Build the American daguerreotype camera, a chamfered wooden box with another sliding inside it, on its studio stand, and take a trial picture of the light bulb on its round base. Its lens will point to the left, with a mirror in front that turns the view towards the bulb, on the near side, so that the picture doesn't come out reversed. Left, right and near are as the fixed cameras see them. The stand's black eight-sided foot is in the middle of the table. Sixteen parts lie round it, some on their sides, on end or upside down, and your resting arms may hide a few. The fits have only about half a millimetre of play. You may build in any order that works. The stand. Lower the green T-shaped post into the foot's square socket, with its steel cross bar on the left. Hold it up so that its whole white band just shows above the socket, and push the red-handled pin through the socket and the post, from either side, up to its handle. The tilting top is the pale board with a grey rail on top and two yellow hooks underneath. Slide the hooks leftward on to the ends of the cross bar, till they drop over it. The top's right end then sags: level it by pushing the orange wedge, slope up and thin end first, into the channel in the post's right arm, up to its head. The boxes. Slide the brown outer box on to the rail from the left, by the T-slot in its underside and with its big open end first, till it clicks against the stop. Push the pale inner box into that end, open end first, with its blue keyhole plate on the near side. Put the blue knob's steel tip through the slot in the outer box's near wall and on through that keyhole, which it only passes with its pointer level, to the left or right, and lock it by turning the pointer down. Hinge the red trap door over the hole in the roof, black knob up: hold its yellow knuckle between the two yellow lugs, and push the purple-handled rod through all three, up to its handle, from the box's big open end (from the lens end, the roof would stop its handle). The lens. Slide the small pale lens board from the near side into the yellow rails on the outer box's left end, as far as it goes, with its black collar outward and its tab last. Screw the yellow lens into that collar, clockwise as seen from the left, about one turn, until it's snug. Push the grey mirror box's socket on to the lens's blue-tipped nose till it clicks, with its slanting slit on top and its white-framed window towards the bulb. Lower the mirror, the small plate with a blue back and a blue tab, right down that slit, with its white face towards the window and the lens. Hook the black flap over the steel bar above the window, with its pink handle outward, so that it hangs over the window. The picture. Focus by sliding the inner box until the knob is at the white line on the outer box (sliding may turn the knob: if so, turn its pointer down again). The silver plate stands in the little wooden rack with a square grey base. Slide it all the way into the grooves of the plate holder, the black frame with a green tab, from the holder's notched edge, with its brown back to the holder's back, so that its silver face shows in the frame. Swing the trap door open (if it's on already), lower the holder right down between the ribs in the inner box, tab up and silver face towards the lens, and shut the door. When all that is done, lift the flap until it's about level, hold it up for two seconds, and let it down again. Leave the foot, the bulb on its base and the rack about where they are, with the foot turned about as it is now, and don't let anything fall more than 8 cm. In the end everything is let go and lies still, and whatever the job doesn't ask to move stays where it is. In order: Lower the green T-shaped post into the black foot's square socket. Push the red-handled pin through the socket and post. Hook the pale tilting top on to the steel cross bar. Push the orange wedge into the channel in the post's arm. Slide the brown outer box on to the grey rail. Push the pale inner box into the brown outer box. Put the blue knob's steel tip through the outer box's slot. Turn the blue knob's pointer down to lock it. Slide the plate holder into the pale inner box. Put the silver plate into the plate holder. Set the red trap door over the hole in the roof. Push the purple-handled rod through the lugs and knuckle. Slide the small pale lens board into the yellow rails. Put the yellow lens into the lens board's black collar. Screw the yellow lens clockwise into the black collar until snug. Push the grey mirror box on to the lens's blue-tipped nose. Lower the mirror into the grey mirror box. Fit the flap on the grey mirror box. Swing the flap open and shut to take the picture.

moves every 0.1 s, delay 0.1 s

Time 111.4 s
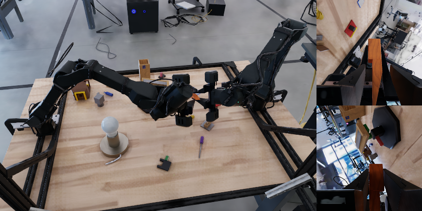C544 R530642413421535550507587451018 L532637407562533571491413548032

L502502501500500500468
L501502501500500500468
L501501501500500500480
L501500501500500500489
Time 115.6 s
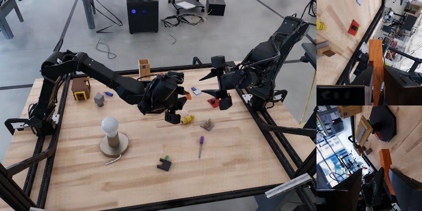C544 R536627410423550540522580444036 L526637408572535560506411545012

R501485501495496492500 L496501501504509502490
R501486501496496493500 L496499499504509502490
R500486501494496491500 L497499499506512502490
R500487501493494489500 L497499498507514502490
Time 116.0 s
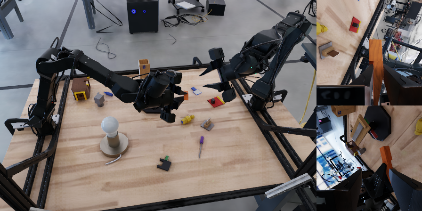C544 R536621411427560532534573440036 L524637408578534552515409538012

R501490500494495491500 L498500498506511501490
R501494501494495490500 L500500498507512500490
R501494502493494488500 L501499498509515500490
R501498502491493486500 L503498497512517499490
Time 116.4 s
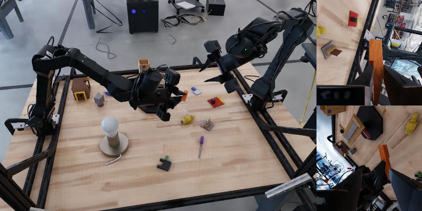C544 R537618411436574521548560436036 L524637407587531539522406525012

R501503501491492485500 L504499497513516499490
R501508501492493487500 L505500497512514498490
R501511500493493489500 L506500498510511498490
R501511500495495490500 L506502499508509498490
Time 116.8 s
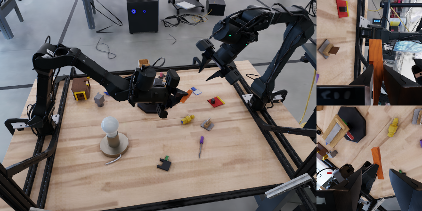C544 R537620412448585508563544435036 L526637407593525526523403508012

R500509500496496493500 L505501499506507499490
R500508501497498495500 L504500497505505499490
R500508500498498497500 L504501499504504499490
R500508500498498497500 L504501499503503499490
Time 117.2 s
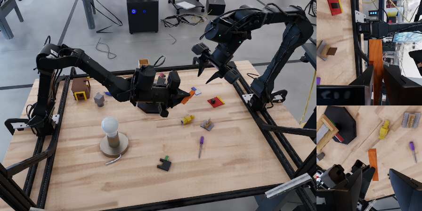C544 R538624412457590500569533436036 L527638406596521520522403497012

R500508500498498497500 L504500499502503499490
R500506500498498497500 L503500498502503499490
R500505500499499497500 L503499500503502499490
R500505500499499498500 L503500499502502499490
